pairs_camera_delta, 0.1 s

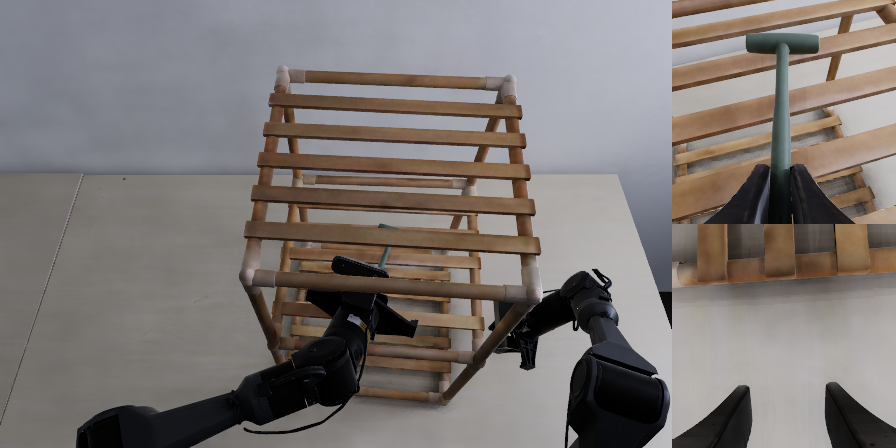R 325 232 1015, -45 51 74, 11 -79 61, 39. L 57 101 787, 30 -32 90, 93 30 -20, 12. Camera 1056, -1 -52 -85

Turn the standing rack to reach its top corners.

R: position x=+0 y=+0 z=+0 grip=+1 | L: position x=+7 y=-7 z=+9 rotation rx=+1.9 ry=+0.8 rz=-1.0 grip=-12
